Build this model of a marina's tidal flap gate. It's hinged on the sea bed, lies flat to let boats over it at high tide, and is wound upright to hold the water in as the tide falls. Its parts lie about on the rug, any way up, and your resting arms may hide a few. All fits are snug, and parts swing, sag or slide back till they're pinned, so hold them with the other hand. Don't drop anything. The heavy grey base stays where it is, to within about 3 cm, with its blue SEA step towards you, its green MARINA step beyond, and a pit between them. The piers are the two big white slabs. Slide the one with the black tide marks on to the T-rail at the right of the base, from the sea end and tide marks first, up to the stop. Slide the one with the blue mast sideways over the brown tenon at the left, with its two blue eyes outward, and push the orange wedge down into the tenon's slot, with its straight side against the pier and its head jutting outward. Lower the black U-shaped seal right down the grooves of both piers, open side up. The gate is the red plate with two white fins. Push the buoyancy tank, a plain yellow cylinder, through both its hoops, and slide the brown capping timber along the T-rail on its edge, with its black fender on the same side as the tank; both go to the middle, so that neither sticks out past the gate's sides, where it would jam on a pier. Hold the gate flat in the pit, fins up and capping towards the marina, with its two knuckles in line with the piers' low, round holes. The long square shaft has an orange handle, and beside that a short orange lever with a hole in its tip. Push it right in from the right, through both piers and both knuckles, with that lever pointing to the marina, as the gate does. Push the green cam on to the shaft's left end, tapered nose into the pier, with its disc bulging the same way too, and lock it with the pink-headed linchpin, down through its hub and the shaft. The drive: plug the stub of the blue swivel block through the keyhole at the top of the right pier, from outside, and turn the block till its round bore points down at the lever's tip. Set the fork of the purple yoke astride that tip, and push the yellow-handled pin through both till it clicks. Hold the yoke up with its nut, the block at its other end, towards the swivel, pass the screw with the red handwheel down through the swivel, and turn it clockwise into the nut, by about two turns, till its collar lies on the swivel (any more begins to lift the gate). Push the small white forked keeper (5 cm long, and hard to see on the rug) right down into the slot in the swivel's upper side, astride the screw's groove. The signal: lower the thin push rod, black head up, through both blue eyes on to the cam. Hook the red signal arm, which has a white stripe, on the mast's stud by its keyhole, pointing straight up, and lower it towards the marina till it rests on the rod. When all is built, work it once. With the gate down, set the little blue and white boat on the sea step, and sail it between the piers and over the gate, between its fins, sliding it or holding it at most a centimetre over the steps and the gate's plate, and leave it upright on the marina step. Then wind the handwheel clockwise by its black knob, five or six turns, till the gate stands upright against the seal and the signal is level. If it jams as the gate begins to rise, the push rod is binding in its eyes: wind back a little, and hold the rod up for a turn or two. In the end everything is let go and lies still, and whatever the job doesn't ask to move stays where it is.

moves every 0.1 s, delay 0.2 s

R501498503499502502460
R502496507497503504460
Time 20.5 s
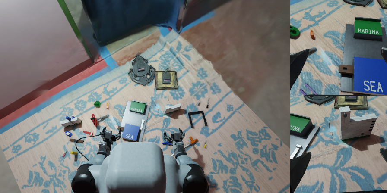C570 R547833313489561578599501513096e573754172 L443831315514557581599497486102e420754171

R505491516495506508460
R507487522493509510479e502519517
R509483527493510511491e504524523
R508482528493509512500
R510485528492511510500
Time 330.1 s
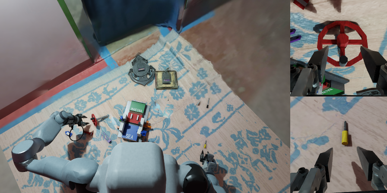C570 R616876277520571568596499472039e598744181 L387862334534592517456500590049e360727258

hold
R501499501
R501499501
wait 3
L501500501499500502500
L502500501498500504500
L506499502496500508500
L509499502495500511500
L514497505495501512500
L512498504494501513500
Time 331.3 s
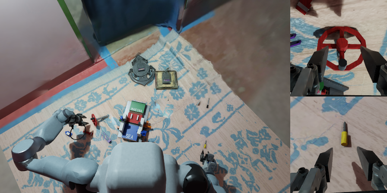C570 R616876277520570568596499472039e598744181 L387862334523597512455499589049e361727261

L512498504494501512500
L511498503494501511500e509498527
L508499502496501508500e507493524
L505498504497502509500
L503499502495500511500
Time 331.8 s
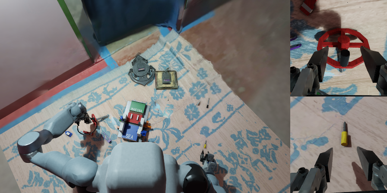C570 R616876277520570568596499472039e598744181 L391862336500600501456499590049e365728271

L508499502496501506500
L505500502498501504500e508493518
L498500499498499505500e508490519
L499499501499501504500
L498499502
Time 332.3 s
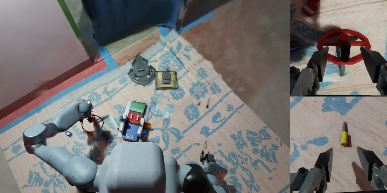C570 R616876277520570568596499472039e598744181 L393862336490599496456499590049e368727278

hold
hold
hold
L499506500499500500488
L499512499499500500488
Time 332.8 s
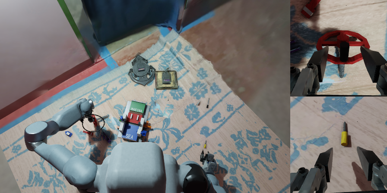C570 R616876277520570568596499472039e598744181 L393862337489599496457499590049e369726281

L497519498499499500491
L497521498e510503513
L497516499e509498514
L494512500
L495511500
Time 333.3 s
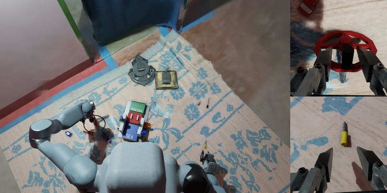C570 R616876277520570568596499472039e598744181 L394869336489599495456500590037e372729285

L497509499
L498508499
L498508500e505499507
L498508499e505499508
L496505500
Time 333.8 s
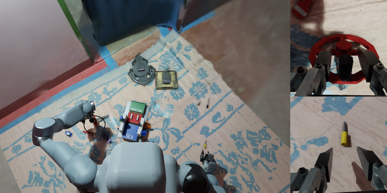C570 R616876277520570568596499472039e598744181 L393874336489599495456500590037e374730287

L497505500
L499506500
L499504499
L499502500
L499501500500500500463
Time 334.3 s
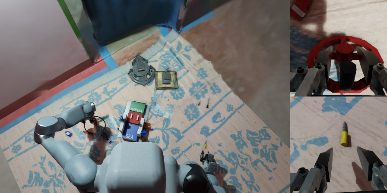C570 R616876277520570568596499472039e598744181 L392876336489599495456500590037e376730289

L499501500500500500463
L499501500500500500475
L499501500500500500477
L500500499500500500477
L500500499500500500477
L500501500
L499501499
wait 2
L499495500
L499490500
L506481504502499499490
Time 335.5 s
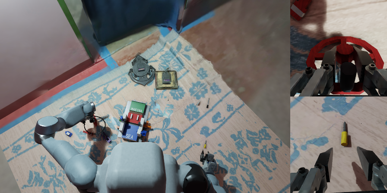C570 R616876277520570568596499472039e598744181 L391875336488599495456500590024e374729288

L514474507503499497490
L528471516506497493490
L537471524509496491490
L537476522510497491490e493488496
L533480518508497492490e495489498
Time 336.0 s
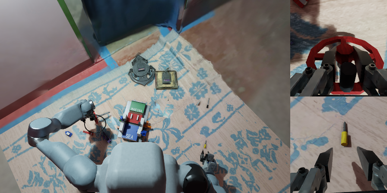C570 R616876277520570568596499472039e598744181 L399864342496600503452495588024e371724285

L529481516507497493490
L518488511505498496490
L524482513506496494490
L535473518509494491490
L542466522511493490490e494493493
